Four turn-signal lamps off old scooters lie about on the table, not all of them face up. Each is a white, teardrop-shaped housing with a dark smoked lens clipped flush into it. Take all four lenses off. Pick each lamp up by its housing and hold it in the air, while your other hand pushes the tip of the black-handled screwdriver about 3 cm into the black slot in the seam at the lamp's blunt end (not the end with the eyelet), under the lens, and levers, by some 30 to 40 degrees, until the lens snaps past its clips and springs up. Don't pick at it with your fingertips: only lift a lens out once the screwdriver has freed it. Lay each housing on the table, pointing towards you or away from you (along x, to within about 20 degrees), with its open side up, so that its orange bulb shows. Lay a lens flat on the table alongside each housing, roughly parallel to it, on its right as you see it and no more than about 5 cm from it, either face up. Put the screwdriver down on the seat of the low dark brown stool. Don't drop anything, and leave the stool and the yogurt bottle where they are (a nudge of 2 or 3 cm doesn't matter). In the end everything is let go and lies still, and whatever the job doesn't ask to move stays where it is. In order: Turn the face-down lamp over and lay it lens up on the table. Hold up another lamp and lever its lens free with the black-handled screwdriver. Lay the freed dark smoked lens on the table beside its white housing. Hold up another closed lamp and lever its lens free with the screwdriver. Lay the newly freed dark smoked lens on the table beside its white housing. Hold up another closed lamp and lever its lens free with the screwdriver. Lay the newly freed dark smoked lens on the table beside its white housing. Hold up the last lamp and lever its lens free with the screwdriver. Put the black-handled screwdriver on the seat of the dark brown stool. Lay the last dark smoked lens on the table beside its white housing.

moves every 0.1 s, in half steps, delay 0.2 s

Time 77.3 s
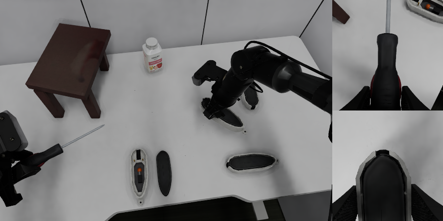C559 R525648339481598508563506577050 L424626293528591531551513415032

R479454477504470515490 L566496536503526508490
R481456477504470515490 L566496536503528508490
R481454477504470515490 L570498539503526506490
R483454476504470515490 L574498539505524507490
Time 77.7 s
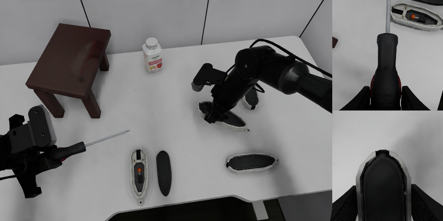C559 R523645334475597505546508588050 L437626298530592525534515407032

R483454476506470515490 L577498542505524507490
R481452473506466517490 L579500542507520507490
R481452471508462517490 L581504542507518505490
R483456478506470515490 L562504536508512503490
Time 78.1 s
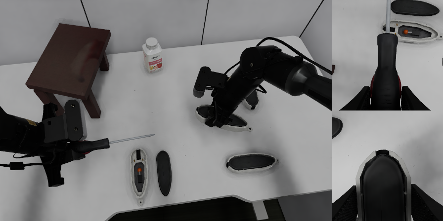C559 R522642331471596501531508595050 L448626302530593522520516403032

R481454473508468517490 L550510532506506503490
R481452471508466519490 L545516530506502503490
R483456478506474517490 L533514524
R481460475506474517490 L524510521
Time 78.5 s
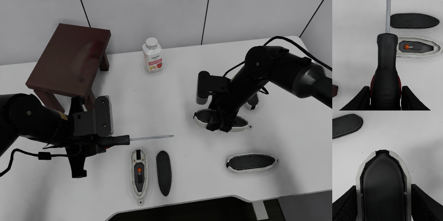C559 R520639326466594497511507599050 L457628306530593521514518403032

R481464471508474517490 L518506518
R483466478506480515490 L512504516
R482474480504488515490 L508502515
R482480484504494513490 L506500513
